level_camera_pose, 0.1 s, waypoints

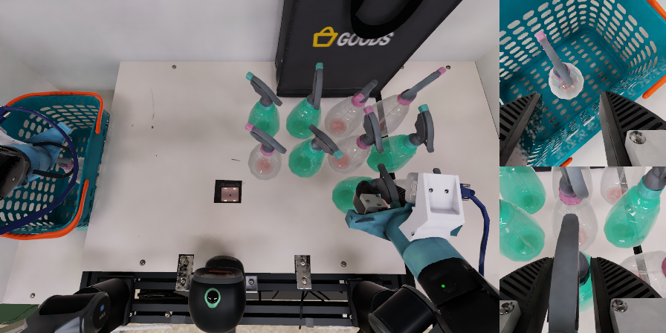R 238 429 78, 4 72 69, 100 0 -6, 31. L -436 461 157, -44 82 37, 62 -1 78, 49. Camera 583, -1 96 28, 100 1 0
R560607270504572569600500494031 L391615289456582537562499578049

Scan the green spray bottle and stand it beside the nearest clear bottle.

R560608270505571570600500493000 L384618292449582527545499589049
